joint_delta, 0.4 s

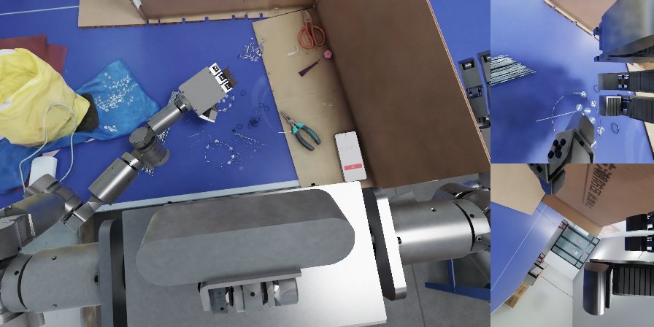R joints -160 55 -72 122 10 88 155, 264 -500 346, 94 0 -34, -34 1 -94, 104, tips -60 -37 150, -94 -156 147, -68 -175 144, -5 -90 64. L joints -107 -78 -40 77 -142 -17 -30, 457 44 57, 24 4 -97, 81 -56 17, 20, tips -57 92 118, -57 116 114, -33 139 122, -11 105 32. Camera 65 -2 910, 17 -2 -99, -12 -99 0

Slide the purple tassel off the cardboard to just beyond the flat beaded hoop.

R500500500500500500500501t500500500i500500500m500500500 L493504508509502511492503t500500500i500500500m500500500r500500500
